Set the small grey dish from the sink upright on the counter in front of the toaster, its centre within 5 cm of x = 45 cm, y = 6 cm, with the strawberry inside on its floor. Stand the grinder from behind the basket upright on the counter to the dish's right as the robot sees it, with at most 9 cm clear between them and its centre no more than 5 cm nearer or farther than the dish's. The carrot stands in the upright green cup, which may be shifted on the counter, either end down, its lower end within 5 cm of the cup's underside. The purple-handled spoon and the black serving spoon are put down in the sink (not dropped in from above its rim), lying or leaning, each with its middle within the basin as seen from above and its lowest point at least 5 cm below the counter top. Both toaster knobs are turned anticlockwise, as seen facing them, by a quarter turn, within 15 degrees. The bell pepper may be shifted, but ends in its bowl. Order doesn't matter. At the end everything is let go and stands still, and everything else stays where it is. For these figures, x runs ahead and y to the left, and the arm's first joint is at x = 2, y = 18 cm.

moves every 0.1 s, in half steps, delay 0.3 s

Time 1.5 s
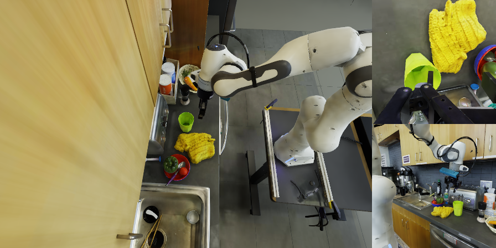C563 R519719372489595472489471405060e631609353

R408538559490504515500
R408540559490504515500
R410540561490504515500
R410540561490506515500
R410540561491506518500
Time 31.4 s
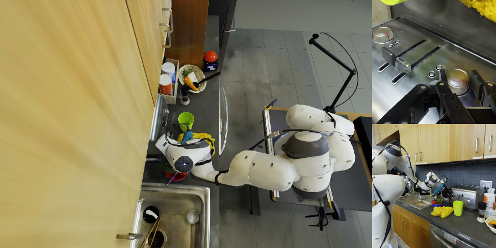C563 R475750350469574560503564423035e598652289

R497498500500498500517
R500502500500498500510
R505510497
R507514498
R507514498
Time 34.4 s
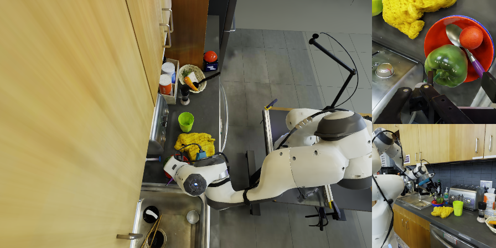C563 R496741305481591537514540409069e616632295

R525534415479512488500
R524536416479512488507
R524540416479512488500
R521544420482512488507
R522548422482512488500
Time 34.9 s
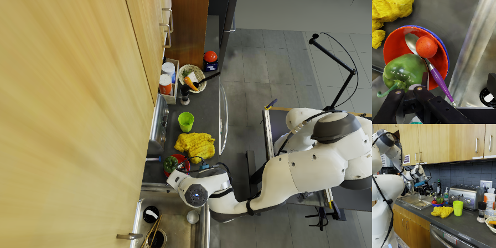C563 R501749290487595527514529405077e615633294

R519554425484512487506
R515560427486512489500
R511566432488512490500
R510572434488514490500
R509576438488514490500
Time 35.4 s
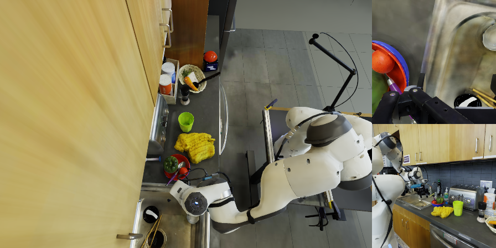C563 R507757276494598517513518403087e612635293

R507580441488514490500
R503584446488514493500
R500586449488514493500
R493566464491512495500
R491564470491510495500
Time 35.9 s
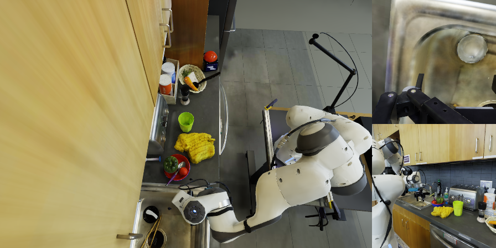C563 R512770265501599510511510401087e608641291

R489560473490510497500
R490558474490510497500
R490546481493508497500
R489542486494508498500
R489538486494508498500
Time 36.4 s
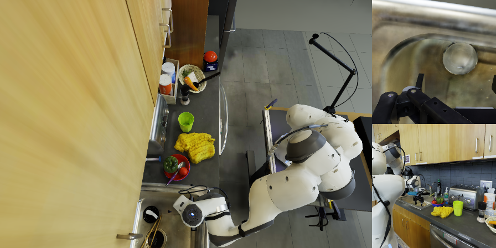C563 R514781260504600506508505400087e604647288

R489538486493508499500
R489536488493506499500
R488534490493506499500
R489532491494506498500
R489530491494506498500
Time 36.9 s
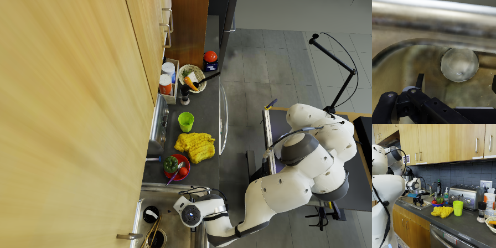C563 R515787258506600504506504400087e601650288

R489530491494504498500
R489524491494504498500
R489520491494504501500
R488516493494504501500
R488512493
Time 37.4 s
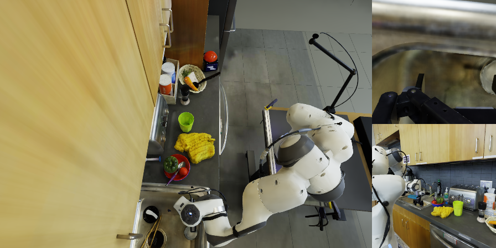C563 R515790258507600503504503400087e600652288

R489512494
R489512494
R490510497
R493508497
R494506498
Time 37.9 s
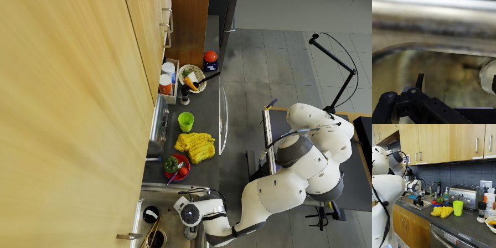C563 R514791257507600501503501400087e599653288

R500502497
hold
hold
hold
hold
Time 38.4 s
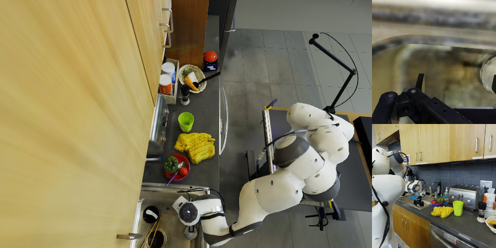C563 R513792257507600500503500400087e598655288

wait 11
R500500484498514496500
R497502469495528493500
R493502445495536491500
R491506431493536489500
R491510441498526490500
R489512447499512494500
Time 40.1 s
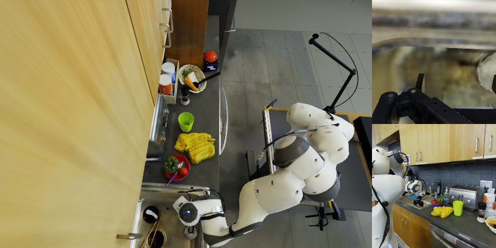C563 R513792254507600498494498400087e598655287

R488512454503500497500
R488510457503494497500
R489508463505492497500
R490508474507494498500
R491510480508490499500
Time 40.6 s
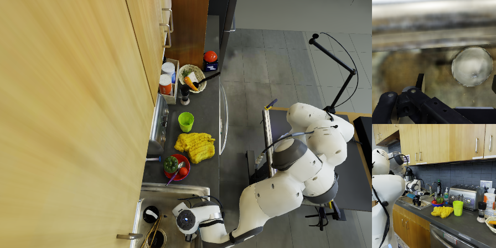C563 R512790244508599494488495401087e598658286

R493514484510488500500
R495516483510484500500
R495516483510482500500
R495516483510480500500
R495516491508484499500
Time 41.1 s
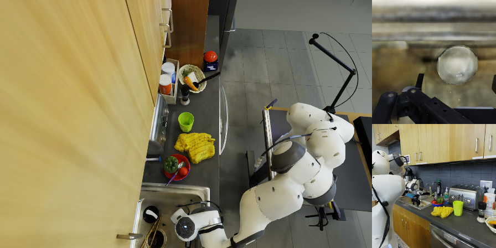C563 R511790240507600495493496400087e597660285

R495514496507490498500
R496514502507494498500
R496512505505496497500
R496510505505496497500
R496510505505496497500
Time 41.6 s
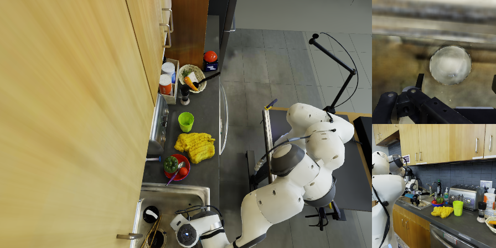C563 R511791237506600498501498400087e598662284

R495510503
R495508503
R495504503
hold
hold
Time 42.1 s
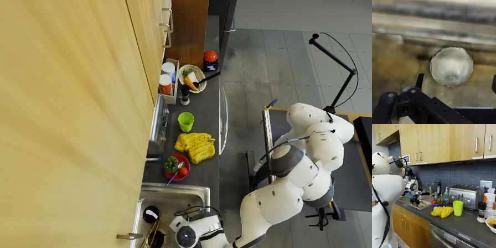C563 R511792238507600500503500400087e597663284

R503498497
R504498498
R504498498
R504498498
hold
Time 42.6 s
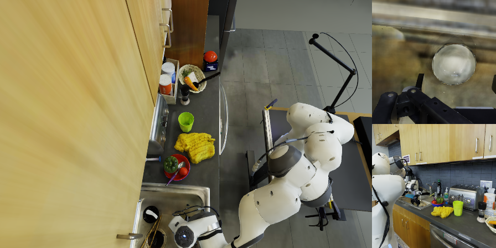C563 R510792238507600501504500400087e597664284

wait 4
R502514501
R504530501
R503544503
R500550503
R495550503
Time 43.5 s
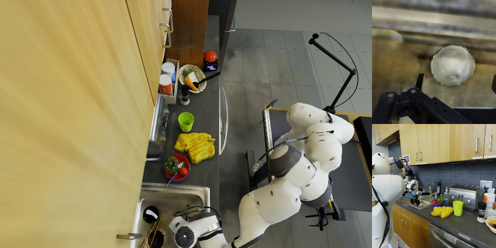C563 R511793237508600500503500400087e596665284

R490538500
R488532496
R487528494
R487528494
R487530494
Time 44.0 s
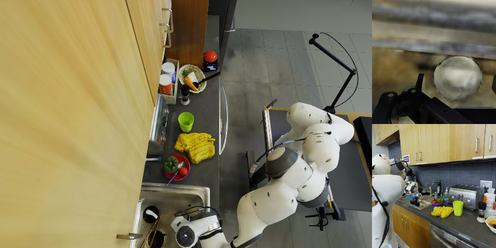C563 R513799239509600501503501400087e595667284

R487532494
R487530494
R487526494
R487520494
R487514494
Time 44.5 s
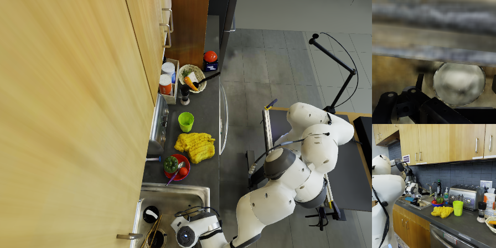C563 R513802239509600501503501400087e595669283

R487512494
R487512494
R488512496
R493510497
R497506497
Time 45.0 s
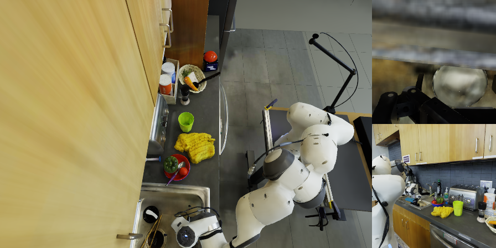C563 R512803238508600501503501400087e595671283

hold
hold
R501496498
hold
hold
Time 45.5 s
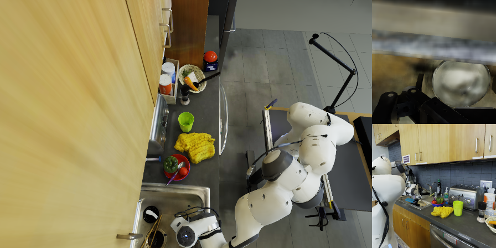C563 R511805238507600501503501400087e594672283

hold
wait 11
R502498501500498500461
R502498501500500500461
R502498501500500500464
R502498501500500500475
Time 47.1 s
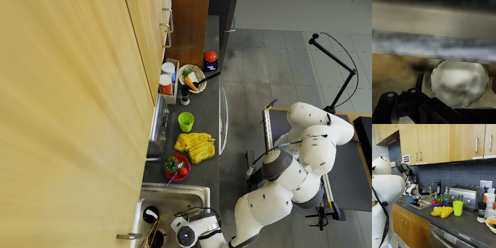C563 R511805238507600500503500400083e594672283

R503500503500500500480
R502498501500500500480
R502498501500500500480
hold
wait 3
R498472499
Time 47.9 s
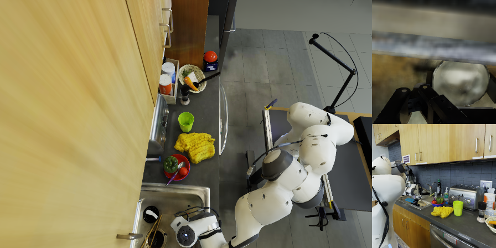C563 R511805238507600500503500400068e594671283

R497444497
R497420500
R500404503
R507398508
R510398510505498497490
R511402512507498498490
R511404514507498498490
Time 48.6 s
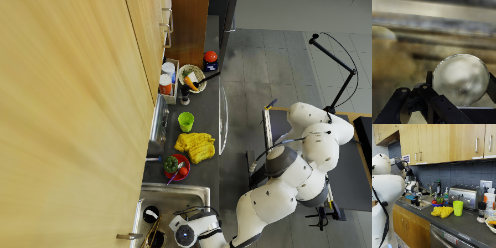C563 R509792236506600497502497400068e596664285

R511406514508500499490
R511406514508500499490
R510432513508502499490
R510460513508504499490
R507484513508504499490
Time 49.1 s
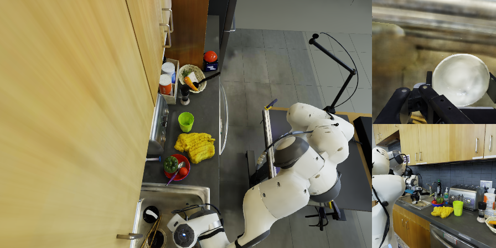C563 R509775236506600497504497400068e599654288

R504500514510504500490
R503504513510504500490
R501502508510502500490
R499498504507502501490
hold
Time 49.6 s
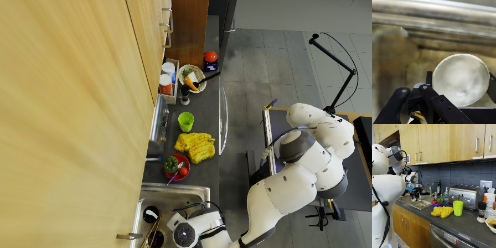C563 R511770237507600497504497400068e600649289

R496498499
R494500498
R494500498
R495500496
R495502496
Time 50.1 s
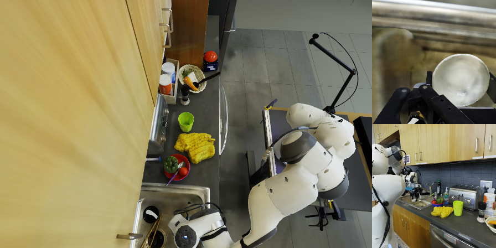C563 R511769238507600501503500400068e601649289

R497504497
R496504499
R497506500
R497506500
R497504500
R497502500
hold
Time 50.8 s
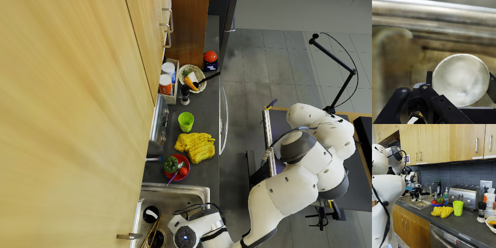C563 R511769238507600501503500400068e601649289

hold
hold
hold
hold
hold
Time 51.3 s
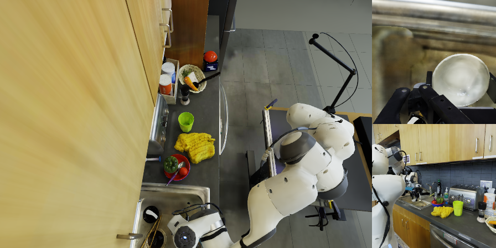C563 R510769238507600501503500400068e600649289

R505490525
R508478550
R512470577498498499490
R520464596497496497490
R526458604494494498490
R532458606493494499490
R536460604493492499490
R542464604493492499490
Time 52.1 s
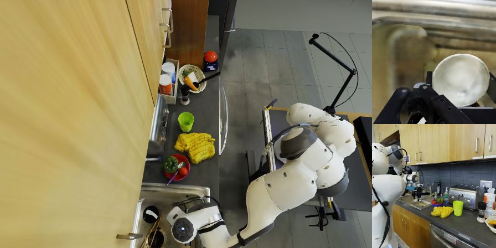C563 R509767249508600502502502400068e601645292

R543466602493492499490
R542468601493492499490
R542468601493492499490
R540470600492492501490
R540470600492494501490
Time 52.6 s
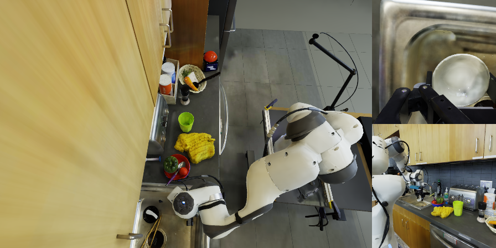C563 R511763267509600501504501400068e602635301

R540470600493494502490
R542472601493492502490
R542472598493492502490
R543474596493492502490
R541474595493492502490
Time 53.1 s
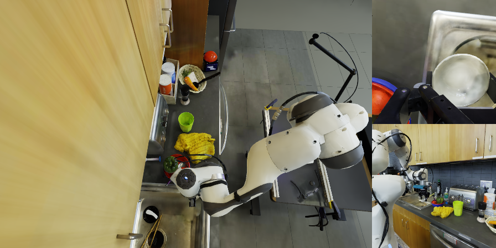C563 R514759286510599501506500400068e604628310

R542476594493492502490
R542476594492492504490
R541478592492492504490
R542478591492492504490
R542480591492492504490
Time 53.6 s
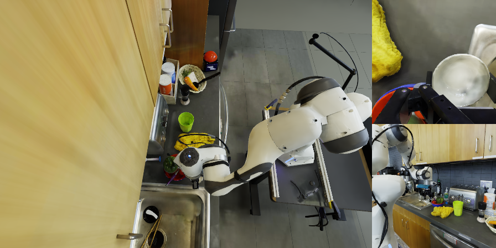C563 R518756304511599501508500400068e607622319

R541480590492492504490
R542482588493492505490
R542484588493492505490
R542486585493492505490
R542486585493492505490
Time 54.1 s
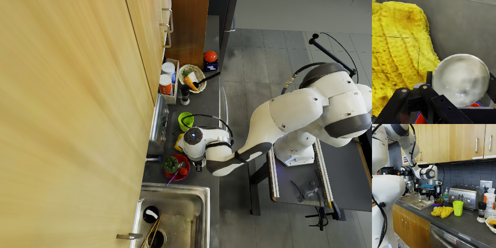C563 R521754323512599501510500401068e610617328

R540488584492492507490
R541490582492492507490
R541492582492492507490
R541494580492492507490
R539496578492492507490
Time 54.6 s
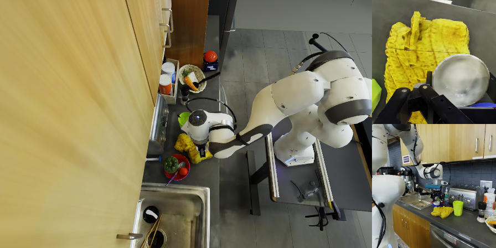C563 R526752341511599502512501401068e613614337

R539500578492490507490
R538504577494490508490
R538506577494490508490
R538512577494492508490
R536516576495492506490
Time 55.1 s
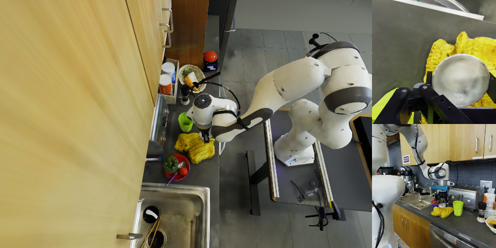C563 R530752360511599502514500401068e615613344

R536526573497490507490
R533536570497490507490
R526532544497492507490
R520546532498494506490
R514554521498494506490
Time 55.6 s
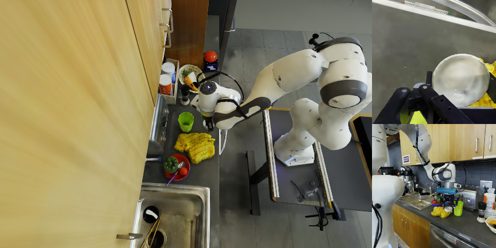C563 R536754376510599502517500401068e615613347

R510558519498494506490
R510548513499496504490
R507546508
R503540500
R500538497499498504490
